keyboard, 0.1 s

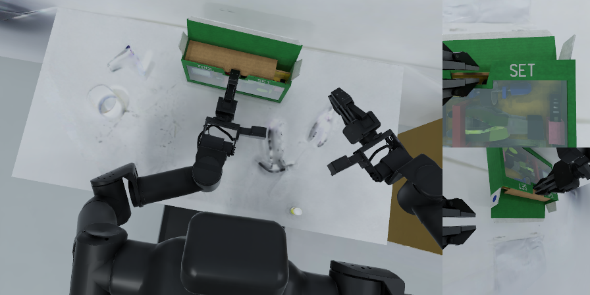R 288 899 251, -53 11 84, 3 -99 15, 13. L 35 1020 346, 23 -1 97, 0 100 1, 13. Camera 1191, 0 99 14, 100 0 0

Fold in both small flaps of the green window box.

L> s2 x1
